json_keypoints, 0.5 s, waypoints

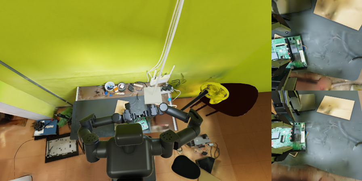R 274 -132 99, -5 37 -93, 14 -92 -38, 49. L 261 -41 87, 5 -31 -95, 14 -94 31, 70. Camera 13 -34 1352, 40 -2 -92, -5 -100 1
{"right": {"points": [280.4, -176.4, 210.5, 269.6, -100.2, 112.2, 279.2, -163.2, 86.4]}, "left": {"points": [254.3, -3.9, 201.2, 267.0, -83.1, 101.3, 254.1, 1.5, 73.2]}}

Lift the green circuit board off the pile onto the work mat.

{"right": {"points": [236.0, -207.6, 198.3, 217.5, -128.1, 103.9, 231.7, -189.1, 74.9]}, "left": {"points": [193.9, -31.9, 188.4, 212.9, -112.3, 90.5, 193.7, -30.1, 60.3]}}
